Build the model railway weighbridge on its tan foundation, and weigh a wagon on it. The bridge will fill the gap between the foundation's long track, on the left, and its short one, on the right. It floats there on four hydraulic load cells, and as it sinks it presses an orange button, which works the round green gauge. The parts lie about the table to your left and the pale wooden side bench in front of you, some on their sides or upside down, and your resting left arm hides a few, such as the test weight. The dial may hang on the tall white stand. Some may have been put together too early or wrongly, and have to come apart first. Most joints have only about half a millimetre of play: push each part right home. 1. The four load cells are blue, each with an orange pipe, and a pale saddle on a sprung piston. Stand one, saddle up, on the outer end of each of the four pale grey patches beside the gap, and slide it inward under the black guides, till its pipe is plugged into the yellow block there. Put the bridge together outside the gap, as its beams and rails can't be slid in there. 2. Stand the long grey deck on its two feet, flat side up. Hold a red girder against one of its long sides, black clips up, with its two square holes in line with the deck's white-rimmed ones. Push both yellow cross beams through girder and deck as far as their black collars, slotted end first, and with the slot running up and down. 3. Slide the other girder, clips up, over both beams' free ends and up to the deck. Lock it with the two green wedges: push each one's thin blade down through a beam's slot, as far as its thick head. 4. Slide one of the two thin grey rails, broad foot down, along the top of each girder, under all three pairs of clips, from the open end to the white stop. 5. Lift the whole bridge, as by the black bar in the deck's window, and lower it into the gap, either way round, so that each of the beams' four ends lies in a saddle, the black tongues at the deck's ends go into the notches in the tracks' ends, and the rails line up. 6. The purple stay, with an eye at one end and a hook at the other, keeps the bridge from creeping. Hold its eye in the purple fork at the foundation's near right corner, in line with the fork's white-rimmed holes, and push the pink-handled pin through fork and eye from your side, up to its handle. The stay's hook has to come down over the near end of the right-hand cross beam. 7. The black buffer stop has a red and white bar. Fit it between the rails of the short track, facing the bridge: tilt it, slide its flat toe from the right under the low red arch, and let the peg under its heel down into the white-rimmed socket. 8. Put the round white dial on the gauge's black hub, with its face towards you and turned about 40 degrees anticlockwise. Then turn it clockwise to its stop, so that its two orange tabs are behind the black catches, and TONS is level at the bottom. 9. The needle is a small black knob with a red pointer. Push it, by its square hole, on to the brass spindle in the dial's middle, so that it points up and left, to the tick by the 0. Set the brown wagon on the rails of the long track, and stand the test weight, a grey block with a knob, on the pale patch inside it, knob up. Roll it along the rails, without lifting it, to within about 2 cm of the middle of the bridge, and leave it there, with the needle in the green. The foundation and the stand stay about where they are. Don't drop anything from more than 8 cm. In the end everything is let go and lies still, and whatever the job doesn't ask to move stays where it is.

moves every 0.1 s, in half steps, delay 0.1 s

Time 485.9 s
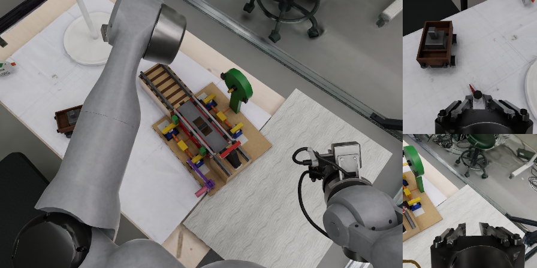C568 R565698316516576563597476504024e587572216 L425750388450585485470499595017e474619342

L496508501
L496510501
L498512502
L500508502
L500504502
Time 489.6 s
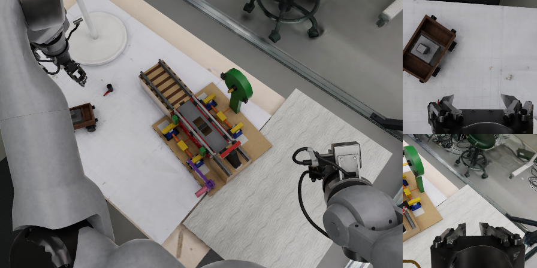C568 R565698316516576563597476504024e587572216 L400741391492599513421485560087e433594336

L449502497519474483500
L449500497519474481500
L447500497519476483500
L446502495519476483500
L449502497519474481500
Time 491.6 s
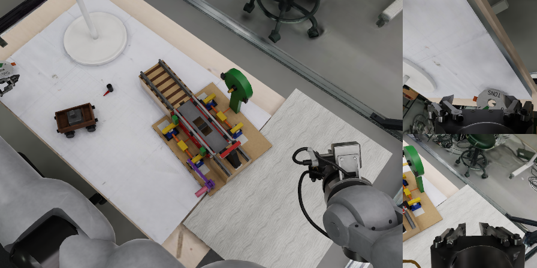C568 R565698316516576563597476504024e587572216 L352741394506561579409535480087e387618318

L467502496510486490500
L481502497507492495500
L486502498505494495500
L482498501507492495500
L482500499505492495500
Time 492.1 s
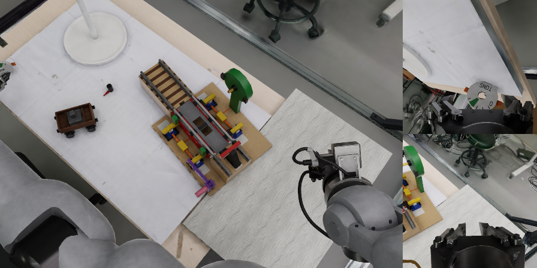C568 R565698316516576563597476504024e587572216 L346741394503553584414544475087e385623317

L486502498503494495500
L486500498506494497500
L487500498506494497500
L487500498504494497500
L490498500504496497500
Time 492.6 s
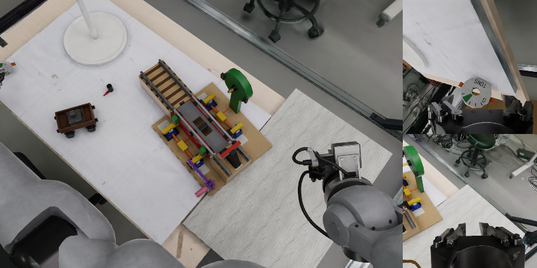C568 R565698316516576563597476504024e587572216 L343741394499550587417548472087e384626316

L496500499
hold
hold
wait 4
L502506522
L502512538500498500500
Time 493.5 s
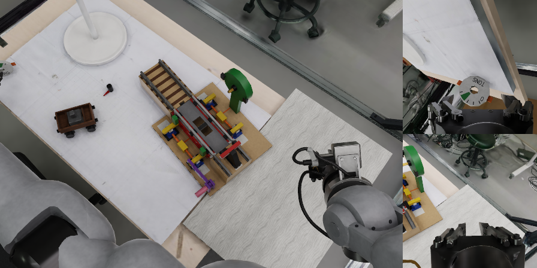C568 R565698316516576563597476504024e587572216 L342742395499549587418549471087e383627316

L506508537
L505508530
L502512524
L504510522
L503506516502498500500
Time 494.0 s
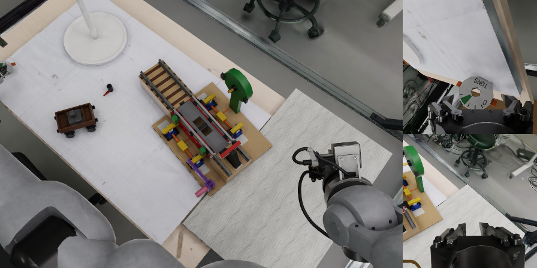C568 R565698316516576563597476504024e587572216 L342744402498549587418549471087e383630315

L502504514
L502506512
L502506512
L502506512
L502508512
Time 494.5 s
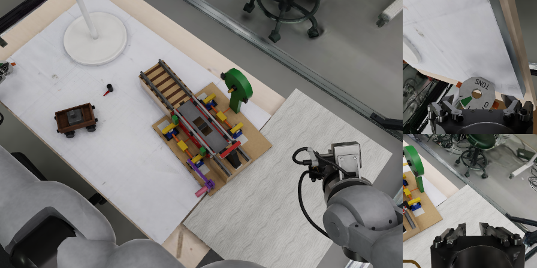C568 R565698316516576563597476504024e587572216 L342745405497548588418550470087e382632315

L502506510
L503504506
hold
L502500502500500500460
L502502500500500500460
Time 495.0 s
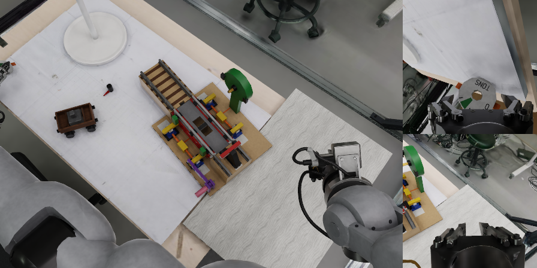C568 R565698316516576563597476504024e587572216 L342746406497548588418550470082e382634315

L502502500500500500460
L500502500500500500460
L500500500500500500460
L500500500498500500460
hold
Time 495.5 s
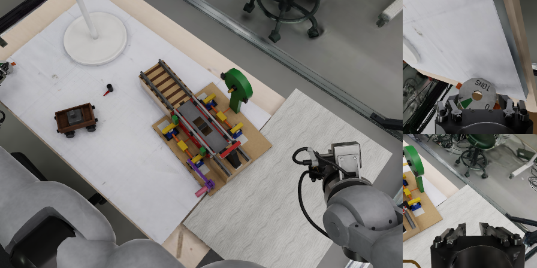C568 R565698316516576563597476504024e587572216 L342746407497548588418550470069e382633315

hold
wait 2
L502476500
L500450500
L498434502
L498440498
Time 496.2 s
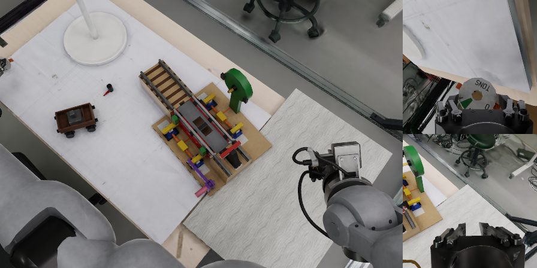C568 R565698316516576563597476504024e587572216 L343740407497548588419550470069e383628316

L499468496
L497490496
L497502496
hold
hold
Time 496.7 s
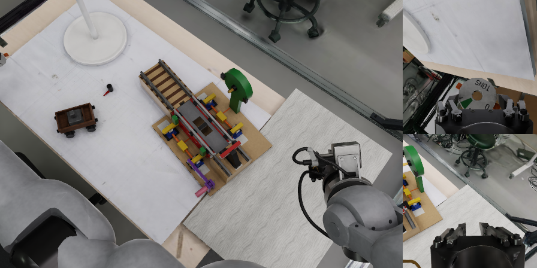C568 R565698316516576563597476504024e587572216 L342734407497549587418549470069e385621317

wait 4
L521502503501504496490e500498500
L581504511500512486490e505488503
L666506520496522474490e511472506
L750490524494534463490e518456509
L821468514494546454490e524448510
L710474505497530472490e515470508
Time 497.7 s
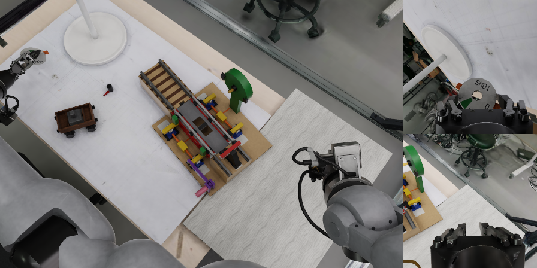C568 R565698316516576563597476504024e587572216 L381733409525549583425565484069e387616318

L737456484495538470490e517468507
L839424442491562461490e528454509
L747428462499542468490e521466506
L735422427497544470490e524470508
L797398362493566469490e532460511
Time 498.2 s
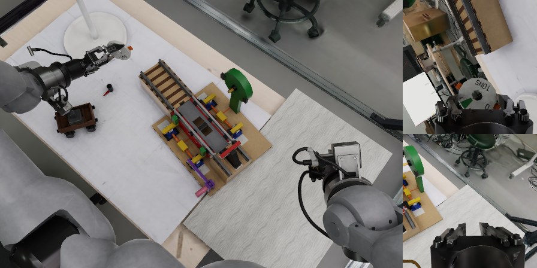C568 R565698316516576563597476504024e587572216 L446719400567540563445583506069e393606320

L713410405498546476490e523468506
L674418389497544480490e521474506
L688412344495556481490e526472508
L676398344498554478490e527472505
L598440396498532488490e517484505
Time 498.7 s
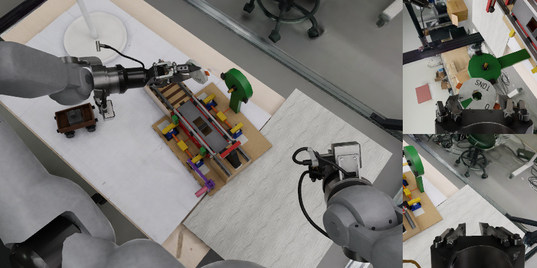C568 R565698316516576563597476504024e587572216 L500695366595525521471593524070e399599322

L537478455499514496490e506494501
L510494488
L504498499
hold
hold
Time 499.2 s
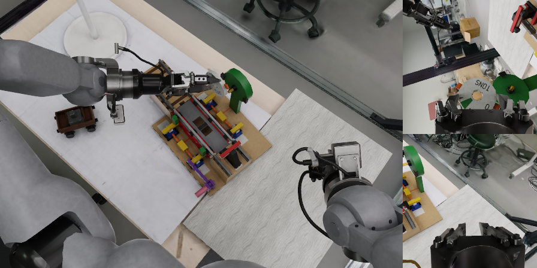C568 R565698316516576563597476504024e587572216 L508690357597521512476594526070e400598323

L502530498
L500560500
L498562502
L499560506
L501560506
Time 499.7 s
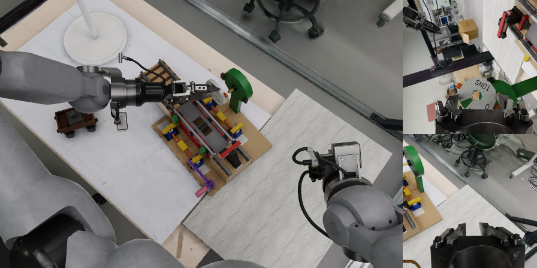C568 R565698316516576563597476504024e587572216 L509701356597522511476594526070e396609324

L499554504
L501530506
L511518514
L519512517
L519512515
